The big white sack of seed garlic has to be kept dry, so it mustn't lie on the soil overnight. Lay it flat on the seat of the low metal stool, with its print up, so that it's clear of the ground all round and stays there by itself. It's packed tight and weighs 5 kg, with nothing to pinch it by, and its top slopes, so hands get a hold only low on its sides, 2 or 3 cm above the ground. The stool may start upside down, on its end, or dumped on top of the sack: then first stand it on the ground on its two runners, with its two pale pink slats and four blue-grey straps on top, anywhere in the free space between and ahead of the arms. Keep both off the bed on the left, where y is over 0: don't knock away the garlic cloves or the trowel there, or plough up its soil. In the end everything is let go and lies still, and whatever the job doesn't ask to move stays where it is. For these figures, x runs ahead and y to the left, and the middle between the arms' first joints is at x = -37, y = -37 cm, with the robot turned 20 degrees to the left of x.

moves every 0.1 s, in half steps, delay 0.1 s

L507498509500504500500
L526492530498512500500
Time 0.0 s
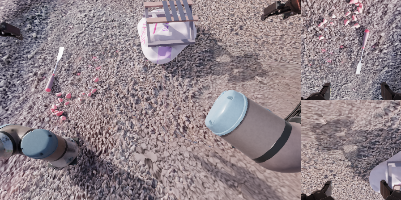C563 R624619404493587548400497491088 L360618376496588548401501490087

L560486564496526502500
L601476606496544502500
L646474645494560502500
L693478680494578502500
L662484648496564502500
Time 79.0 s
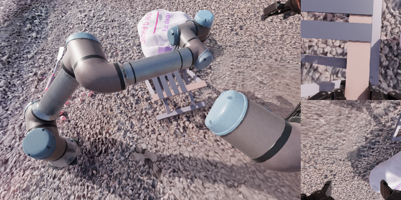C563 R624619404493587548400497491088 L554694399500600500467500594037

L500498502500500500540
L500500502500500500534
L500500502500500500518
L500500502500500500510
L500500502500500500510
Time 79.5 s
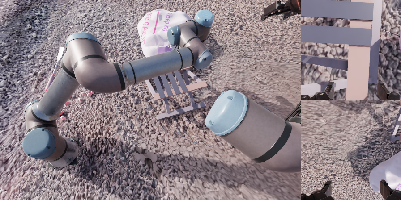C563 R624619404493587548400497491088 L554694399500600500467500594080

L500502500500500500505
hold
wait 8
L500486500
L500474500
L500462500
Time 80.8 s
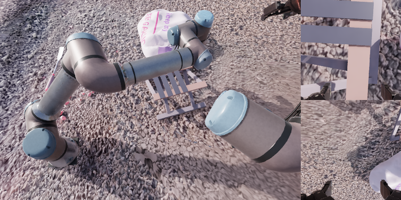C563 R624619404493587548400497491088 L554694399500600500467500594087

L502450502
L502444502
L502444502
L502442502
L500442500
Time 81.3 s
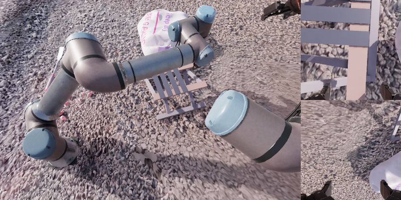C563 R624619404493587548400497491088 L554688400500600500467500594087

L500442500
L500442500
L500454500
L502466502
L502478502
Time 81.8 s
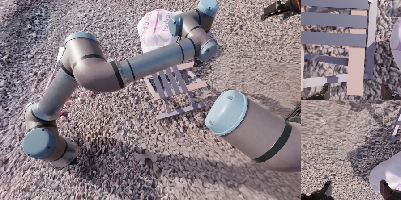C563 R624619404493587548400497491088 L554681399500600500467500594087

L502486502
L500492502
L500494500
L500496500
L500496500
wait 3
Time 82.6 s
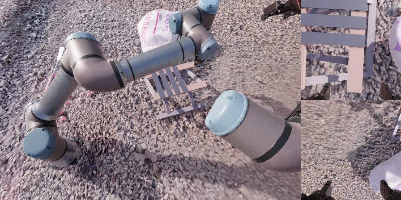C563 R624619404493587548400497491088 L554679400500600500467500594087

hold
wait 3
L495502510498500498500
L481506539497498492500
L460510581493498481500
L428514631490498471500
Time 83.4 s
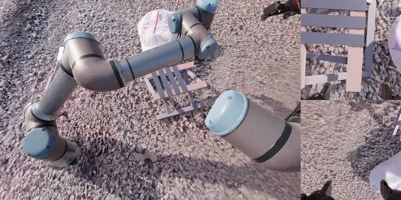C563 R624619404493587548400497491088 L553679401501600500466501594087

L395514677489500459500
L356510716492502447500
L379506676495502456500
L348500692502502450500
L315490701508504444500
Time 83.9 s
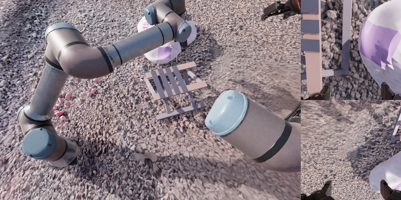C563 R624619404493587548400497491088 L538680426522597495468512594087

L346490661509504455500
L309482671516504449500
L281474669524506448500
L320478631519504457500
L296472628527504456500
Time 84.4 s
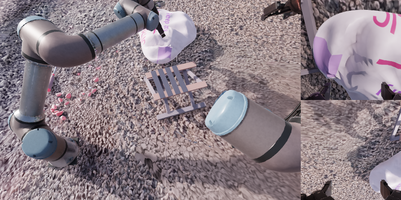C563 R624619404493587548400497491088 L512678453547588499473515595087

L287468613531504458500
L280464602535504460500
L293464583533504464500
L335472560528504474500
L389480536519502483500
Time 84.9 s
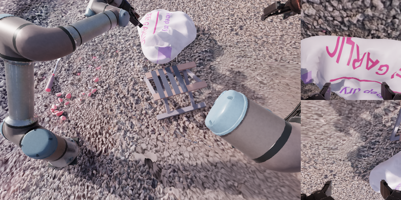C563 R624619404493587548400497491088 L481673470565576511477505597087

L434490519511502491500
L465496510506500494500
L484500505
L492500501
hold
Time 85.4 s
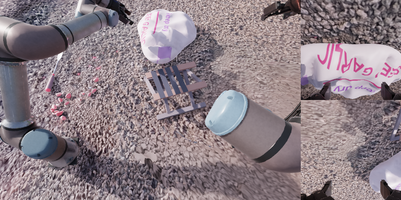C563 R624619404493587548400497491088 L470671474569571515478500598087

hold
hold
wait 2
L504548504
L505652508
L504754504
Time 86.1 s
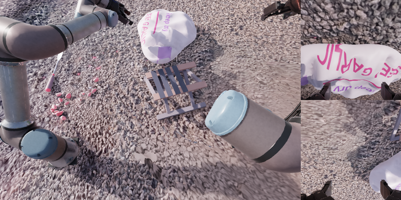C563 R624619404493587548400497491088 L470672474569570516478500598087

L502736502
L498728494
L497656492
L499602492
L498560494
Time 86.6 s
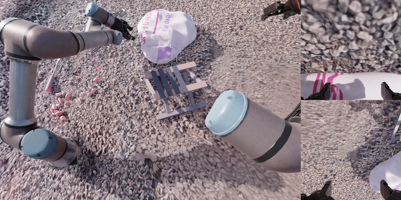C563 R624619404493587548400497491088 L470703474569570516478500598087

L500532496
L500518498
L500512498
L500508498
L500506500
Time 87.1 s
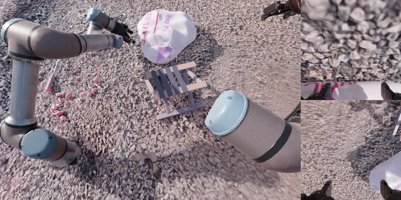C563 R624619404493587548400497491088 L470708474569570516478500598087

L500502500
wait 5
L502496502
L502496502
L502496502
hold
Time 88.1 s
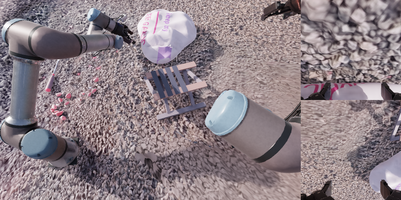C563 R624619404493587548400497491088 L470709474569571516478500598087

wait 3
R500500506500498500500
R503502520500490500500
R503506546498480502500
R504512579498466502500
R502522610498452504500
R500536644498438504500
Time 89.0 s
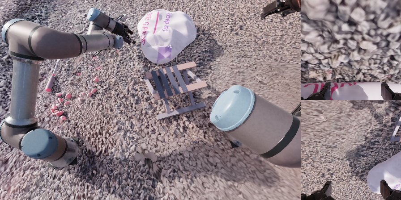C563 R625620408490588547401497484088 L470709474569571516478500598087

R493554674500426506500
R486578699501416508500
R472606721503410510500
R455636733507404513500
R461616682505426510500
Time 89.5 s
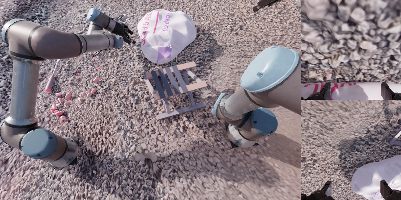C563 R624629435470587538415493448088 L470709474569571516478500598087

R445640684507424511500
R429666683509424513500
R439636644509440511500
R421666651511434515500
R405692648513432517500
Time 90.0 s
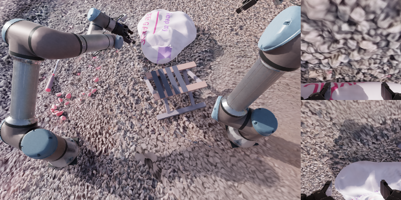C563 R616650462452584526443492419088 L470709474569570516478500598087

R422658615511446513500
R406684613513442515500
R394700605513442517500
R414662580511454515500
R404676573511452515500
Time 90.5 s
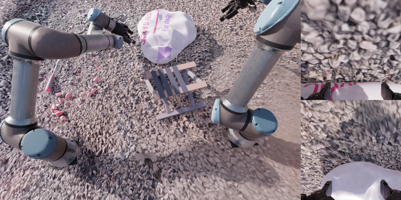C563 R603677481439578513471494405088 L470709474569571516478500598087

R403676563511456515500
R402676553511458515500
R409660544511462515500
R430626529509472513500
R453584519505480508500
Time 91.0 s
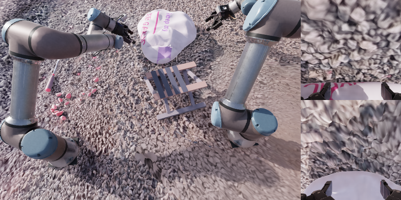C563 R589702490431573503494498400088 L470709474569571516478500598087

R471550510504488504500
R484526505502494502500
R492512503
R496506502
R498504502
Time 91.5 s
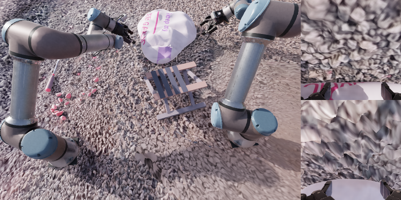C563 R584710492429571500500500400088 L470709474569571516478500598087

hold
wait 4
R494510500 L506510500
R488520501 L512520503
R482530501 L518530505
R478538500 L522540508
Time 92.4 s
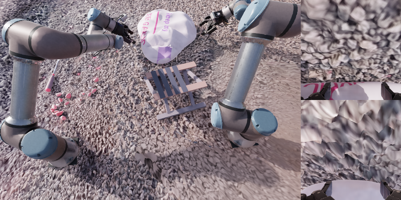C563 R583711492429571500500500400088 L471709474569570516478500598087

R478540500 L524544508
R478540500 L524544508
R478538500 L524542508
R480534501 L522538508
R480530499 L522532508
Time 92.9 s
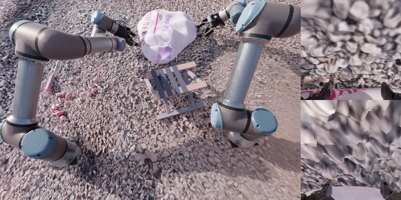C563 R580717493429571500500500400088 L474715475569570516478500598087

R480526499 L522528508
R478522498 L522524506
R482518499 L518520505
R482512499 L518516505
R482508499 L518512505
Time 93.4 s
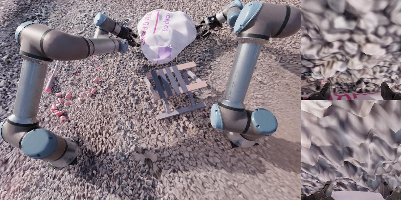C563 R577721493429571500500500400088 L477718476569570516478500598087

R482506497 L520508505
R482504497 L520506503
R482504497 L518506503
R484502497 L516506503
R484502497 L516506503
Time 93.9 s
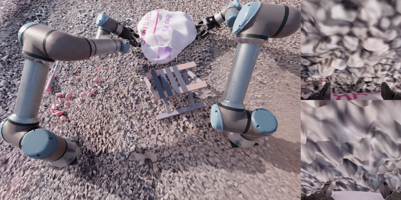C563 R575721493429571500500500400088 L479719476569570516478500598087

R486502497 L514506503
R486502497 L512506503
R484502497 L512506503
R484502497 L510506501
R484502497 L510506501
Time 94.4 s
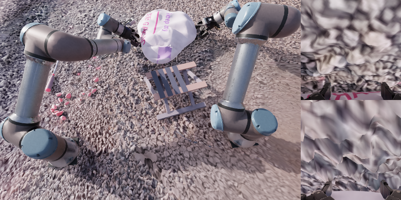C563 R574721493429571500500500400088 L481719477569570516478500598087

R484500497 L510506501
R484500497 L510506503
R484500495 L510506503
R482500495 L510504503
R482500495 L510504501
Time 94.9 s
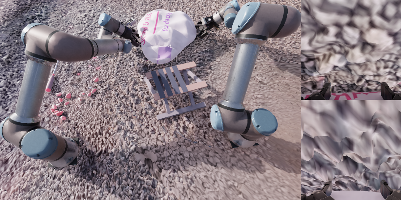C563 R573722493430571500500500400088 L482720477569571516478500598087

R480500495 L512502501
R480500495 L512502501
R480500495 L512502501
R480500495 L512500501
R482500495 L510500501
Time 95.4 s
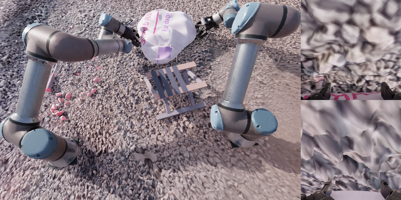C563 R572722493430571500499500400088 L483720477569571516478500597087

R482500495 L510500499
R482498495 L508500499
R482498495 L508500499
R482498495 L508500499
R484498495 L508498499
R484498495 L508498499
R484498495 L508498499
R484498495 L506498498
R484498495 L506498498
R484498495 L506498498
R484498495 L506498498
R486496497 L508494499
R490496497 L510490499502504498500
R490492499 L512482501
R490490501502498504500 L514476501504504496500
R490490501 L514476501504504496500
R488484503 L514468503504504496500
